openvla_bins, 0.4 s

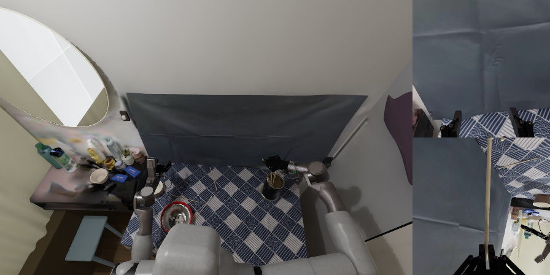R 312 126 992, -64 -10 76, -52 78 -34, 4. L -259 148 1134, 14 -55 82, 99 9 -11, 70. Camera 1183, -3 -66 -75

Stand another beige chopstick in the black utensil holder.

169 168 157 151 107 171 0 128 128 128 128 128 128 255
